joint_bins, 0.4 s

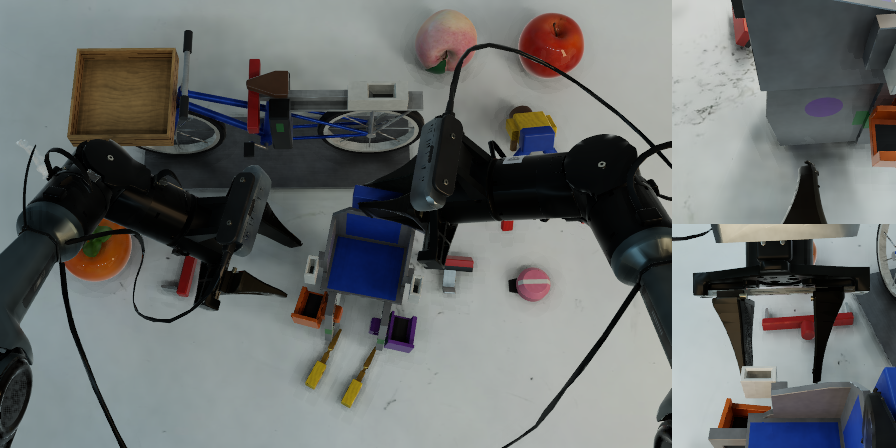R joints 10 112 -82 69 63 -104, 398 -40 178, 11 85 -51, 98 -17 -7, 14. L joints -9 121 -82 -57 71 119, 354 57 86, -17 -76 -63, -98 22 0, 52. Camera 96 -8 934, 34 1 -94, 2 -100 0

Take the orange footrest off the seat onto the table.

128 128 128 128 128 128 0 121 122 139 134 123 126 142
